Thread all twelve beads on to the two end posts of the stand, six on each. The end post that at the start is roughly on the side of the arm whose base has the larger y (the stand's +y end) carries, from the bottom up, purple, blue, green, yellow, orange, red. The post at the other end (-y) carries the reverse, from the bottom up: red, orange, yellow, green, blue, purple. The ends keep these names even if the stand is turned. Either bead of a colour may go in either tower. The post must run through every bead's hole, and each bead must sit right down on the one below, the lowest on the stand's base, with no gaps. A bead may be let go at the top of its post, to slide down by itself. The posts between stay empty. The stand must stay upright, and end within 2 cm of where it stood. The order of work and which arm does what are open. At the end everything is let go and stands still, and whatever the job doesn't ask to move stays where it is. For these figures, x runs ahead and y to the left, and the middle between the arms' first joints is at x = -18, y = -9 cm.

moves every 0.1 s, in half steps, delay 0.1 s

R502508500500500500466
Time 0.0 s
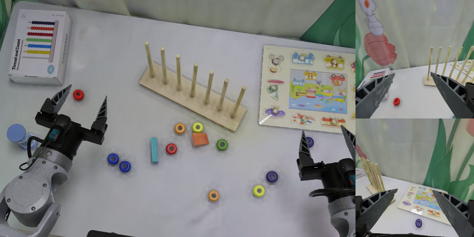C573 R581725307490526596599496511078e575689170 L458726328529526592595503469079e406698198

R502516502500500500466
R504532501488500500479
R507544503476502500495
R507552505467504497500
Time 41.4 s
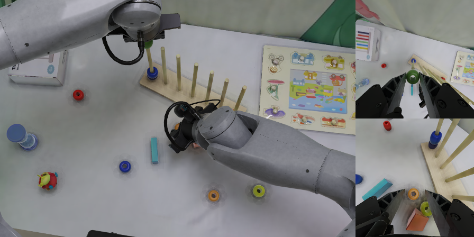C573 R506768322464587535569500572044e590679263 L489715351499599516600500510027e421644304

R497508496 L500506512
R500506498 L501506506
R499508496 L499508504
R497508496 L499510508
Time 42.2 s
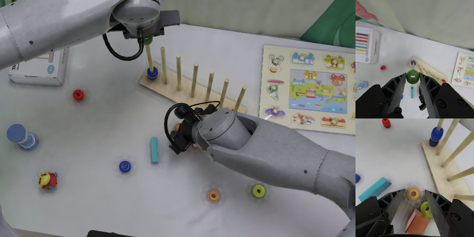C573 R506771322464587535569500572044e590680263 L489718354499599516600500510027e422645304

R497508496 L500512498e500516502
R499508496 L502510498e500516502
R497508496 L502512498
R497508496 L500512500
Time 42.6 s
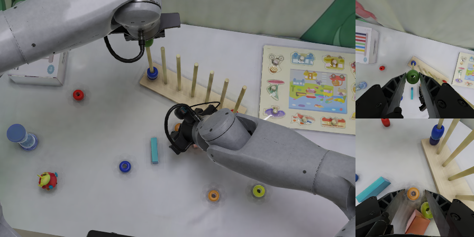C573 R506772322464587535569499572044e590681263 L489720353498599516600500509027e422647305

R497508494 L500512500
R497508494 L500514500
R497508496 L500512498
R497506496500498500460 L500508498500500500514
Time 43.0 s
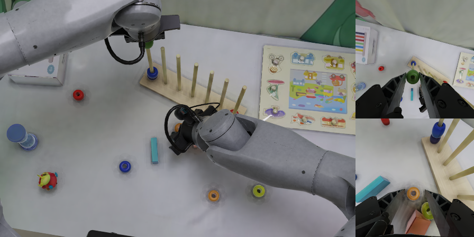C573 R506773322464587535569500572044e589681263 L489722354499599516600500510027e422648305

R497504496500498500460 L500506500500500500511
R497502496498500500471 L500504498500500500509
R497502496498500500474
R497502496498500500474
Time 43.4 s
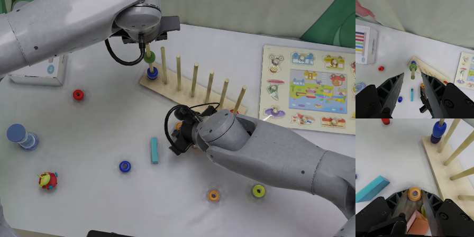C573 R506773322464587535569500572027e589681263 L489722353498599516600500509038e422649305

R499502496500500500474
hold
hold
hold
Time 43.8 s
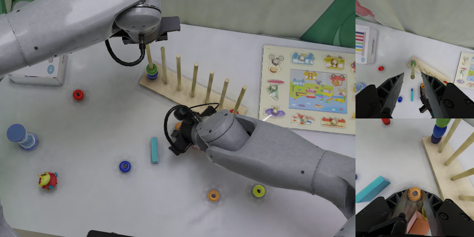C573 R506773322464586535569500572027e590681263 L489723353498599516600500509038e422649305

hold
R502490500 L498498498
R504476499 L497496496
R509448505500506500490 L495494493
R514428508502514502490 L492490489502502500500
R508448511504510501490 L495492493
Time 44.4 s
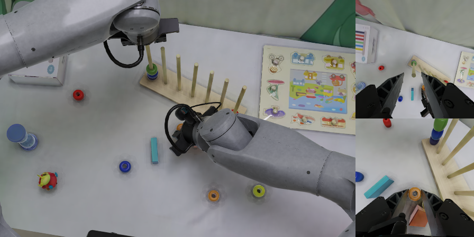C573 R508765321466587535572500569027e592679262 L488722352499599516600500509038e421648304

R511450506502510502490 L495492495502502502506
R517436505500516500490 L496492490504502501506
R518426509502516502490 L494492487
R520426509504516501490e520488476 L493496485502502500500
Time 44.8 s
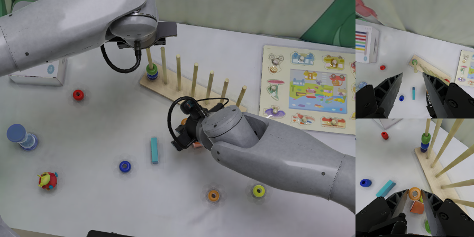C573 R510754320469587538578501562027e596676258 L487721350499598518600500508043e418648303

R526424508504516499490e520486476 L492496487504502499500
R521428505502516502490 L494498487
R523430506502516502490 L495500485504502501500
R528428507502516500490 L497502484
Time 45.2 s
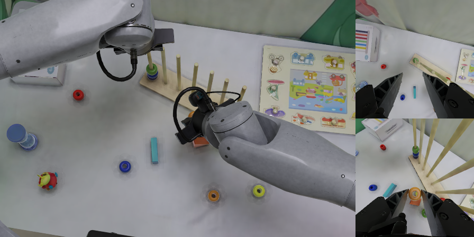C573 R515741320474587541585501552027e599672255 L486721347499598521600500507043e415648302

R530428509504516499490 L497502484502502500500
R530428511504516499490 L496502487504502499500
R535428512504516501490 L498506486504504501500
R535430514504516501490 L500508486
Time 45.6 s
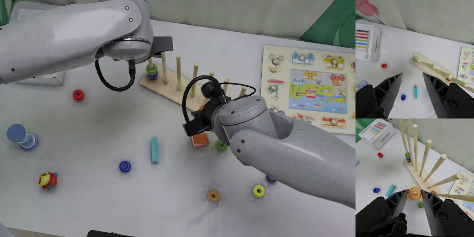C573 R521728321479587544591501542027e602667252 L486722344499597523600500505043e414648301

R543436517504518499490 L500510486502502500500
R546438521504518499490 L500510488
R544444521504516499490 L500510486502502500500e498490498
R527462518504510499490 L501506492e500488498
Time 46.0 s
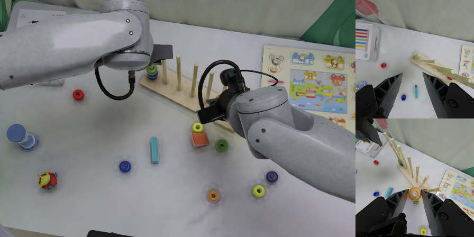C573 R530718323485587546595500531027e605662249 L486724341500597524600499504043e413648301

R525478518504506499490 L497502496
R530484519502506500490 L499504496
R532484521502506500490 L501504496502502502500
R525486518502506502490 L501504496
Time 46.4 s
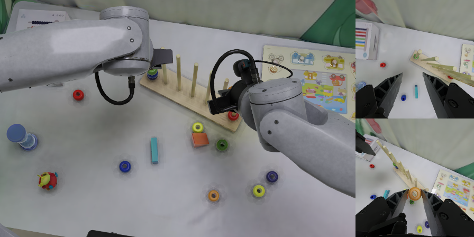C573 R535715326487587547596500527027e606661247 L486725340499597526600500503043e412647301

R521488515 L501504494
R514490512 L501504496
R512492512e502484500 L502504498
R511494514e502484502 L502502498
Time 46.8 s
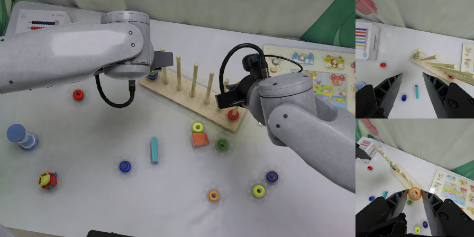C573 R537715327486587547597501526027e607660246 L486725340499597526600500503043e412647301

R515496516 L501502496
R513496514 L501502496
R512498510 Le502490500
R507498507 Le502490500
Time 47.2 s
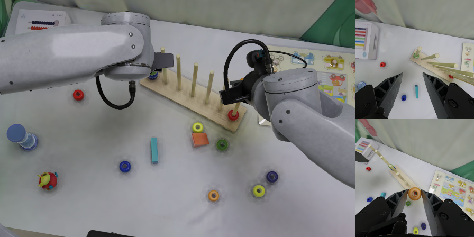C573 R540715329487587548597500526027e607658245 L486726339499597525600500503043e412647301

R505496503
R502496502
R500496502
R498496502
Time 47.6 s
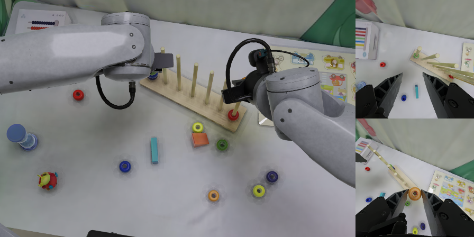C573 R540715329487587548597500525027e607658245 L486726339499597526600500503043e413646301

R498496502
R500496502
R500496502
R500498502
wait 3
R500504500
R500510500
R500512498
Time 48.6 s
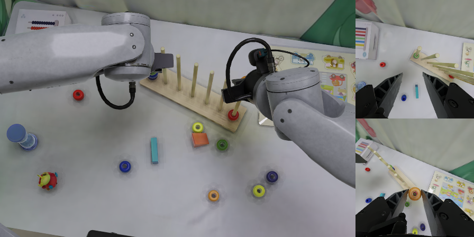C573 R540715330487586549597500525027e607658245 L486726339499597526600500503043e413646301

R499516496
R502518498
R501514496
R502514498
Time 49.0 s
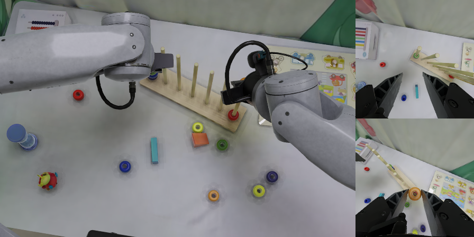C573 R540717330487586549597500526027e607659245 L486726339499597526600500503043e413646301

R502516498
R500516498
R500516498e499492504
R500516498e499492504
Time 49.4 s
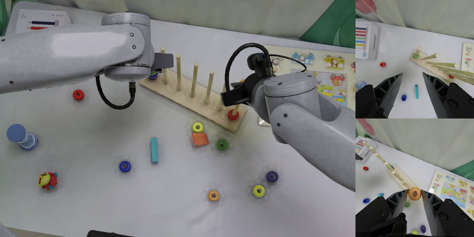C573 R540719329487586548597501525027e607659245 L486726339499597526600500503043e413646301

R502510500
R502506500500502498514
R502506500500502500512
R498506498498500500509
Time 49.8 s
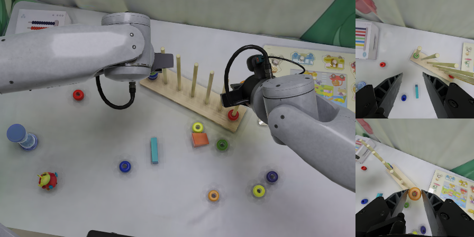C573 R540720330487586549597500525037e607659245 L486726339499597526600500503043e413646301

R500506498
R500504498
R502504498
hold
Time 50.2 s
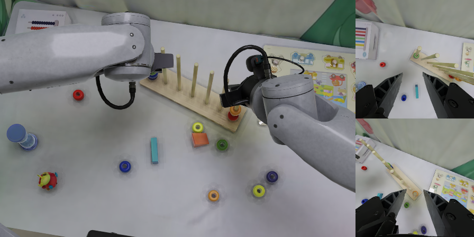C573 R540721330488587549597500525037e607659246 L486726339499597526600500503043e413646301

hold
hold
hold
R504508489 L508510497
R511514480 L513518492
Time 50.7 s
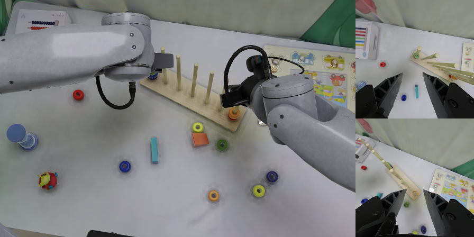C573 R540721329488587548597500525037e607659244 L486726339499597526600500503043e413647301

R518530462500500500507 L522534484502502500500
R524542451500500500507 L531544481506504499500
R519534458 L523534480
R517534459 L523534480502504502500
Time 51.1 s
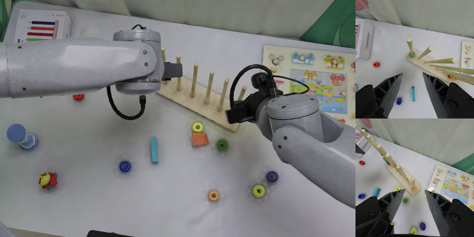C573 R544728321487587548597500525043e609659237 L491732336500596528600500501043e417649303

R517542455 L530540483506504501500
R519552442 L536550474504506501500
R512532463 L521530480
R512532461 L521530482502502500500
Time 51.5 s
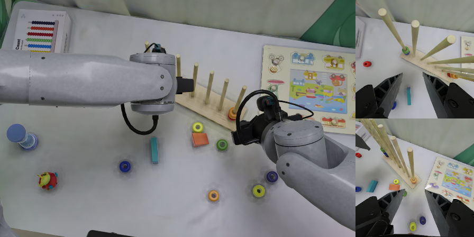C573 R547735313488587548597500525043e611659229 L497740332501595532600500498043e423653305

R513540455 L530538483506502499500
R516552438 L536548472504506501500
R509532460 L521530482
R509532460 L522530484502504500500
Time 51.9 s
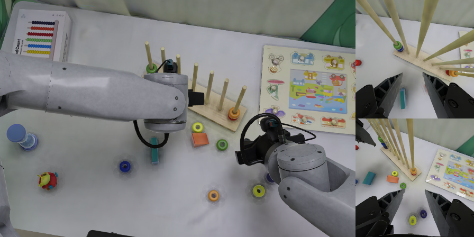C573 R549743305488587548597500525043e611659223 L503746329502594535600500496043e429657306

R511538456 L530538483506502499500
R512550439 L536546472506504501500e548522506
R507532460 L521530482e533508504
R507534460 L520530486502504502500
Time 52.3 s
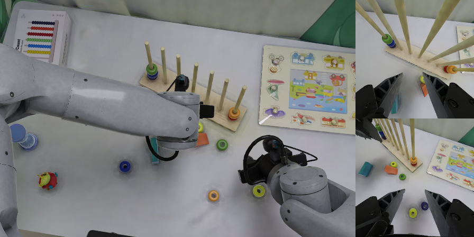C573 R551750296488587548597500525043e611658218 L509753325503592539600499494043e436661307

R509540458 L528538485504504501500
R513550445 L534544476504504501500
R510534462 L522530484
R507530470 L514526489502502500500
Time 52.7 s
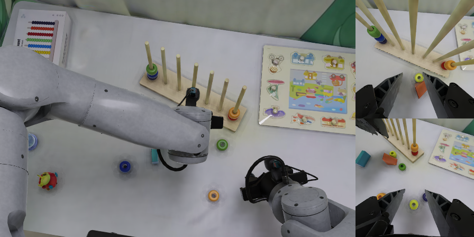C573 R553758289487587548597500525044e611658216 L514760322503591541600500492043e443664307

R506528477 L515526493504502499500
R506530475 L514528489
R503524481 L513522492502502500500
R502518486 L507518495
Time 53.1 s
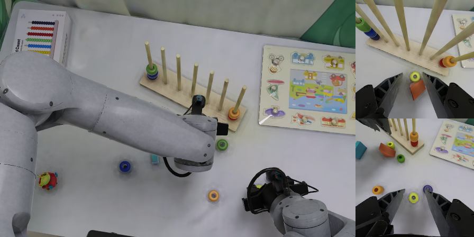C573 R554763285488587548597500525044e611658215 L517764321504590543600500491043e446667306

R500512490 L505512495
R501512492 L504510497
R499512494 L504510497
R499512494 L504512497
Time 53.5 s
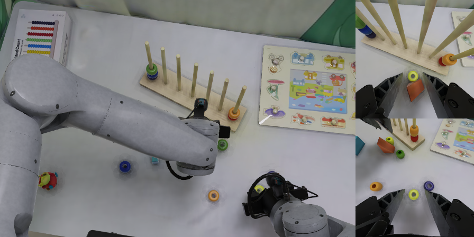C573 R555765283488587548597500525044e611659216 L518766320504590543600500491043e448669306

R499512494 L506512497
R501512492 L506512497
R499506494 L502508498
R500502498
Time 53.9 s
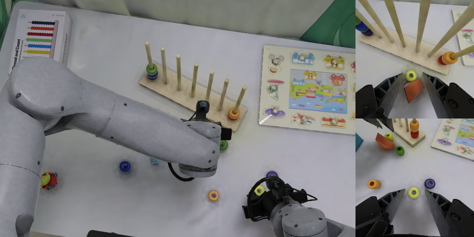C573 R555767282488587548597500525044e611660216 L519768320504590543600500491043e449670305

hold
hold
R498504502 L498506502
R496510503 L494512503
R496510501 L494510501
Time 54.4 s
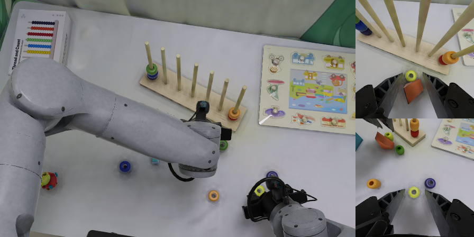C573 R555768282488587548597500525044e611660217 L519769320505590544600499490043e449671305

R498510500 L494512501
R498512502 L496512503
R498510502 L496510501
R498510500 L498510500
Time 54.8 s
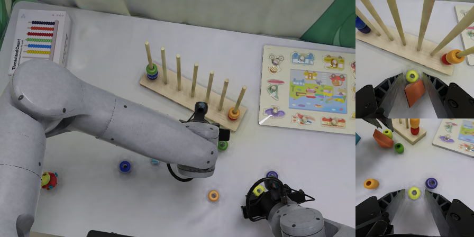C573 R554770282488587548597500525044e611662218 L518771320504590543600500491043e449672305

R498512500 L498512500
R498508500 L498510500
R498508500 L500510500
R500512500 L502512500
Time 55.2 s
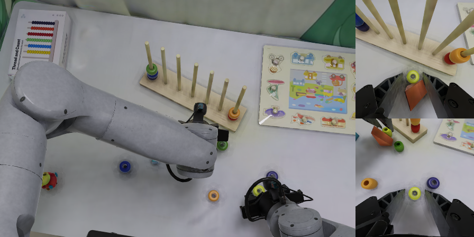C573 R554772282487587548597500525044e611663219 L518773320504590544600500491043e449673305

R500510500 L500510498
R500504500500500500460 L500504498500500500460
R500502500500500500460 L500502500500500500460
R500500500500500500471 L500502500500500500472
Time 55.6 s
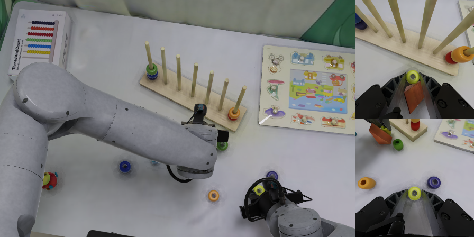C573 R554773282488587548597500525027e611664220 L518774320504590544600500491027e449674304

R498500500500500500473 L500502500500500500473
R500500500500500500473 L500502500500500502473
R500500500500500500473 L500502500500500502473
hold
